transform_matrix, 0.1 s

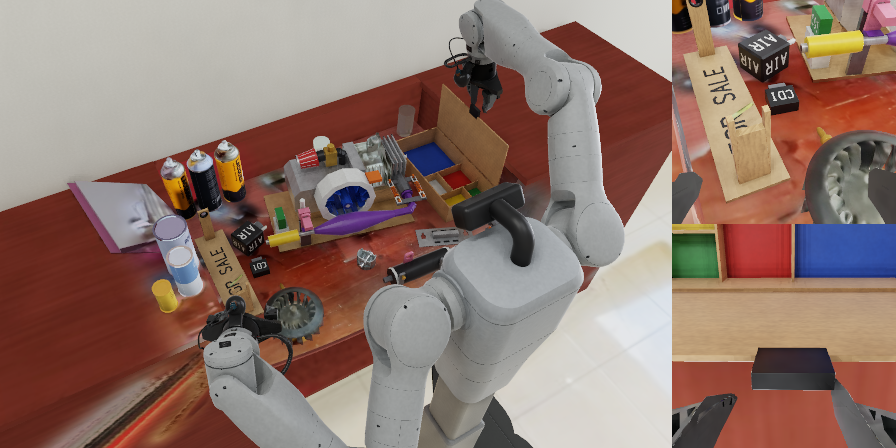R 518 -391 248, -3 -17 -99, 100 -4 -2, 51. L 259 401 195, 75 -33 -57, -39 -92 3, 82. Camera -363 525 1178, 57 -31 -76, -48 -88 0
right matrix: 0.033 0.999 -0.027 0.518 0.985 -0.037 -0.167 -0.391 -0.168 -0.021 -0.986 0.248; gripper: 0.051
left matrix: 0.540 -0.388 0.747 0.259 -0.199 -0.921 -0.335 0.401 0.818 0.032 -0.575 0.195; gripper: 0.082

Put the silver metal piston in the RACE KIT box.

right matrix: 0.033 0.999 -0.006 0.522 0.985 -0.034 -0.167 -0.390 -0.167 -0.001 -0.986 0.282; gripper: 0.052
